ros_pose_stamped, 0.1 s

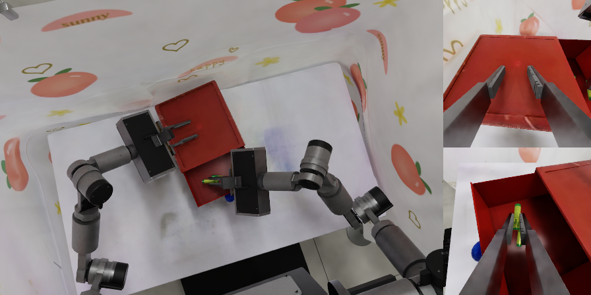R 330 -16 197, 22 64 -74, 97 -25 7, 9. L 475 0 231, 11 -79 -60, -99 -14 0, 34. Camera 323 -36 1309, 8 -3 -100, -32 -95 0
right_pose: {position: {x: 0.3299, y: -0.0156, z: 0.1967}, orientation: {x: -0.728, y: -0.582, z: -0.306, w: 0.195}}
right_gripper: {position: 0.0094}
left_pose: {position: {x: 0.4748, y: -0.0003, z: 0.2309}, orientation: {x: 0.676, y: -0.586, z: 0.337, w: 0.294}}
left_gripper: {position: 0.0345}

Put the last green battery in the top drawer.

right_pose: {position: {x: 0.3275, y: -0.0112, z: 0.1892}, orientation: {x: -0.722, y: -0.597, z: -0.294, w: 0.189}}
right_gripper: {position: 0.0000}
